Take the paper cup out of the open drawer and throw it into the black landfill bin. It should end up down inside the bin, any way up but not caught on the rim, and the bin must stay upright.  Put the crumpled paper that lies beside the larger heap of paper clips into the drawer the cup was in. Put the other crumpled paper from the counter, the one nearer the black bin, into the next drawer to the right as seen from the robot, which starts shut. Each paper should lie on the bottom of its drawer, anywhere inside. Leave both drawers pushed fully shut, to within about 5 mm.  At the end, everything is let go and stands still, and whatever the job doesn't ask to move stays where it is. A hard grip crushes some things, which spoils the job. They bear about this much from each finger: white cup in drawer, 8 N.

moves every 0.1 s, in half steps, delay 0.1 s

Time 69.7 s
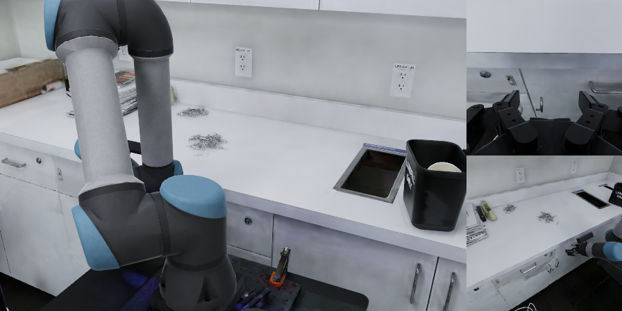C524 R436659547533572561588499453085

R498498496
R498498496
R498498499
hold
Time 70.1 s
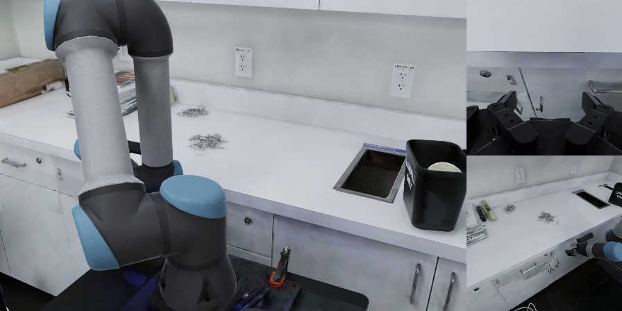C524 R436659546533572561588499453085

hold
hold
hold
hold
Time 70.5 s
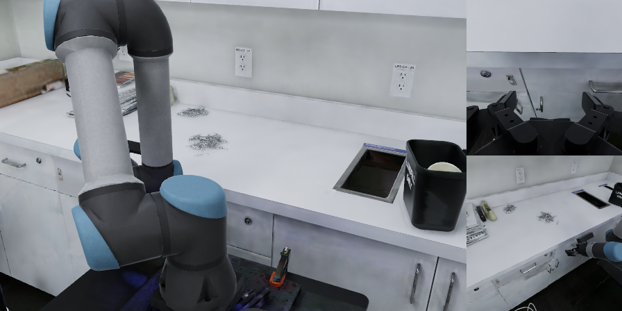C524 R436659546533572561588499453085

hold
hold
hold
hold
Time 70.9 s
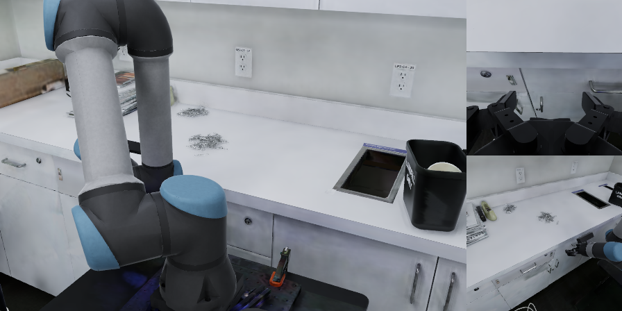C524 R436659546533572561588499453085

hold
hold
hold
hold
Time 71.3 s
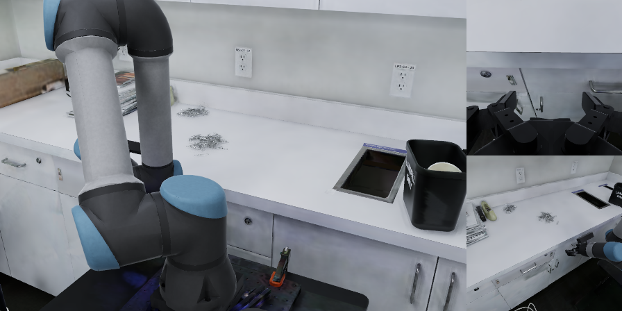C524 R436659546533572561588499453085

done
